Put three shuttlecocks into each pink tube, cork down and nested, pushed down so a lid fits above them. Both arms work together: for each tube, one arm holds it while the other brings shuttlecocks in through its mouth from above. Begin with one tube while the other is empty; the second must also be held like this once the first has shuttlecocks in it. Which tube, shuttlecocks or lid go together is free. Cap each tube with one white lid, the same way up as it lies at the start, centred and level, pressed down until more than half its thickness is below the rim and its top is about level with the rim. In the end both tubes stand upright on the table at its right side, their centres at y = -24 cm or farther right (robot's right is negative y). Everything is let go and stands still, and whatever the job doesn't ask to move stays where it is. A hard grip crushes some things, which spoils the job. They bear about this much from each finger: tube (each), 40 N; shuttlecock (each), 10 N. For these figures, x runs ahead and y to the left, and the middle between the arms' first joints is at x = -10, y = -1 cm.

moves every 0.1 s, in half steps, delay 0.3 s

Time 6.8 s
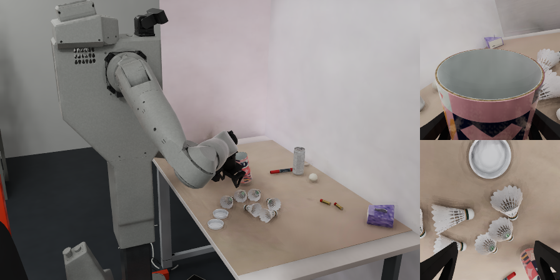C520 R522702661509595529424488564075e487634542 L544710726583502445447533422068e393686740

R511502515503464476500 L511496463512516492500
R513514521503480486500 L509498473509514495500
R505530519502492494500 L506498485506508496500
R504536517e522506520 L504496491503504497500
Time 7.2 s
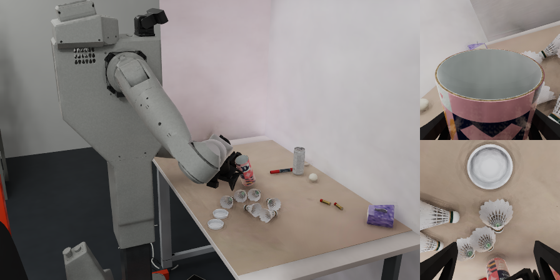C520 R518707662511595530410497542075e490631542 L545710716575504434439543433068e398685741

R500530522501496498500e526500521 L504498491503504499500
R511514522 L503498493
R522496520 L502498496
R512502513 L502498496501502498500
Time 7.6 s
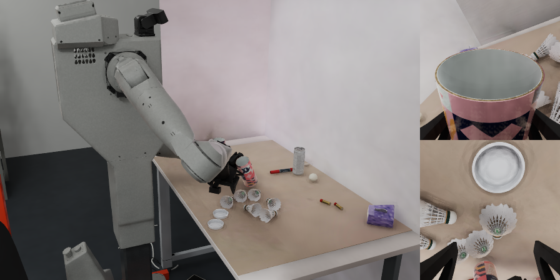C520 R516714662511595530408499539075e492631543 L546710714572505431437545437068e400685742

R503510510e518494509 L502500496503504497500
R504514512e523492514 L502498494
R508508516 L502498496
R518500518 L502498496501502498500
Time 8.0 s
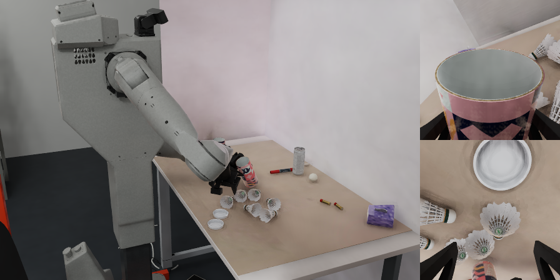C520 R519715664513594530408501538075e495631546 L546710713571505430436546438068e401685742

R509504515 L502498496
R501504509e512496507
R501500509e513494505
R505494509
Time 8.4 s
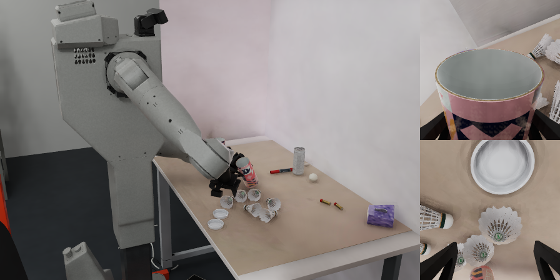C520 R520718665513594530408500538075e498630547 L546710712570505429436548440068e402685742

R509490510
R505494509
R501496507
R500496506
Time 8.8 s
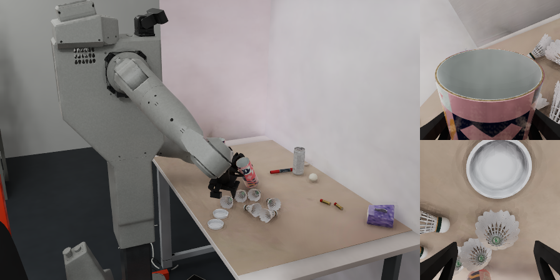C520 R519719665513595530407500538075e498630548 L546710712570505429436548440068e402685743

R500498504
hold
hold
hold
